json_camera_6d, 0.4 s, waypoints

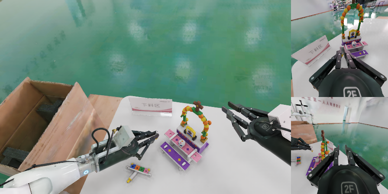R 268 35 564, -49 -50 72, 83 -53 20, 23. L 35 144 660, 82 -22 53, 52 68 -52, 10. Camera 719, -12 -64 -76
{"right": {"position": [0.268, 0.035, 0.564], "rotation": [-0.281, -0.686, -0.671, 0.825, -0.530, 0.196], "gripper": 0.023}, "left": {"position": [0.035, 0.144, 0.660], "rotation": [0.241, -0.702, -0.670, 0.520, 0.677, -0.521], "gripper": 0.010}}

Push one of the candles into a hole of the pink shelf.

{"right": {"position": [0.268, 0.035, 0.564], "rotation": [-0.280, -0.686, -0.671, 0.825, -0.529, 0.197], "gripper": 0.024}, "left": {"position": [0.091, 0.128, 0.669], "rotation": [0.033, -0.754, -0.656, 0.697, 0.488, -0.525], "gripper": 0.000}}
